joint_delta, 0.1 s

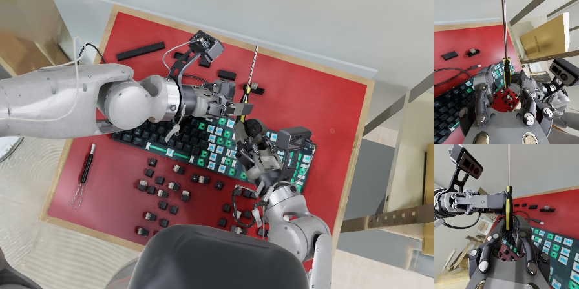R joints -101 -95 74 -115 -56 -9 31, 411 19 153, 76 63 -16, 39 -64 -66, 16. L joints -19 -46 40 -104 -47 -7 -5, 445 36 177, 32 -77 -56, -38 -64 66, 47. Camera 182 7 1218, 17 5 -99, 26 -96 0

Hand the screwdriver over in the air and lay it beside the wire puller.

R500500500500500500500484 L514478495516496501508501
